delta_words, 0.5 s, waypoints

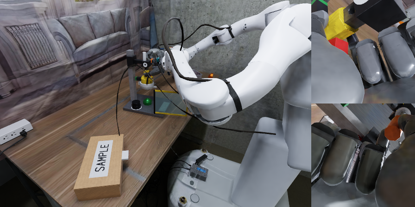R -23 271 966, -12 25 -96, 99 -6 -14, 15, tips -39 -148 233, -38 -175 233, -13 -141 136, 7 -140 130, 21 -146 122. L -54 321 885, -92 19 35, 35 1 94, 28, tips -60 151 219, -60 189 219, -25 149 130, -6 151 126, 10 156 118. Camera 546, 0 51 86, 100 0 0

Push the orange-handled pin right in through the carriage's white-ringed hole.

R right 0 tipaway 0 close 15i500500500 L right 1 up 21 tipaway 0 close 28t500500500
